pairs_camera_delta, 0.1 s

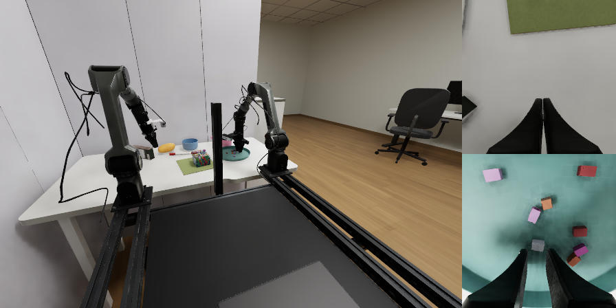R 54 -25 1145, 1 93 37, -64 -28 72, 18. L -393 -47 894, 24 86 46, 42 34 -84, 0. Camera 442, 0 -92 -39

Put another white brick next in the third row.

R: position x=-9 y=-20 z=-7 rotation rx=+0.3 ry=+2.7 rz=+1.3 grip=+1 | L: position x=+0 y=+0 z=+0
